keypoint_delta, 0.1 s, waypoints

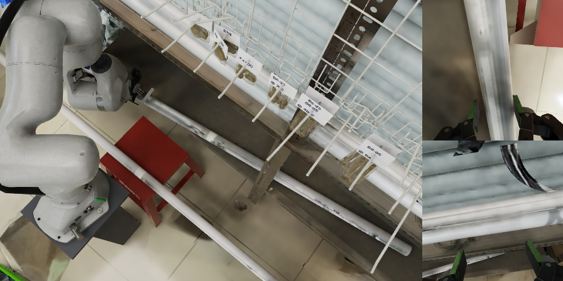R 542 761 -65, 52 55 65, 77 2 -64, 88. L -301 1425 674, 11 98 19, -52 22 -83, 54. Camera 1443, 0 95 31, 100 0 0

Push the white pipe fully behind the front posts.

L506478495521491533479509467
